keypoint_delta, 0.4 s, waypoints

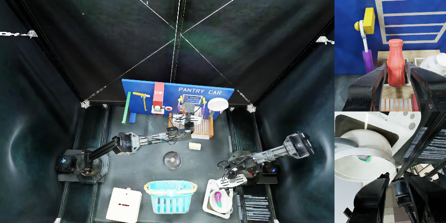R 395 1124 72, 16 86 -48, 98 -6 20, 21. L 152 1012 511, 6 51 86, 100 -1 -6, 28. Camera 1244, 4 89 45, 100 -5 0

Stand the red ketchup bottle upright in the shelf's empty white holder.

R501499499495501500504500501 L501507499511503498489503499
